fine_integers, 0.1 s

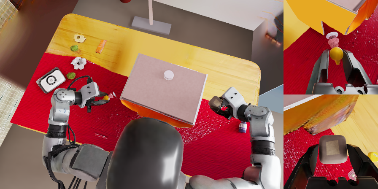R 325 -205 85, 31 57 -76, 86 -50 -2, 52. L 212 219 89, 40 -69 -60, -85 -52 4, 22. Camera 57 20 787, 29 10 -95, 30 -95 -1
32474,-20458,8515,-23010,-13106,-8287,5166,21225,21911,8916,21521,-11819,10504,2220

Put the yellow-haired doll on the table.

32247,-21793,4512,-23760,-12163,-8676,1093,17983,23633,5182,21052,-12557,10424,0
